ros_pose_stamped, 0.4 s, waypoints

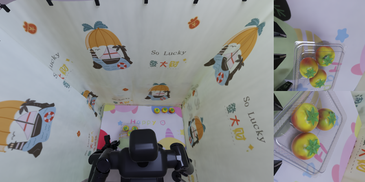R 191 37 47, 60 46 -65, 60 -80 -1, 88. L 130 241 117, 43 -36 -82, 2 -91 41, 31. Camera 55 16 1454, 44 1 -90, -3 -100 -2
right_pose: {position: {x: 0.1914, y: 0.0365, z: 0.0467}, orientation: {x: -0.861, y: -0.288, z: -0.397, w: 0.137}}
right_gripper: {position: 0.0878}
left_pose: {position: {x: 0.1303, y: 0.2411, z: 0.1170}, orientation: {x: 0.953, y: 0.058, z: 0.216, w: 0.204}}
left_gripper: {position: 0.0307}

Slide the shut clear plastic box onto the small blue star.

right_pose: {position: {x: 0.2324, y: 0.0913, z: 0.0474}, orientation: {x: -0.860, y: -0.289, z: -0.398, w: 0.138}}
right_gripper: {position: 0.0876}
left_pose: {position: {x: 0.1304, y: 0.2411, z: 0.1170}, orientation: {x: 0.953, y: 0.058, z: 0.215, w: 0.204}}
left_gripper: {position: 0.0317}
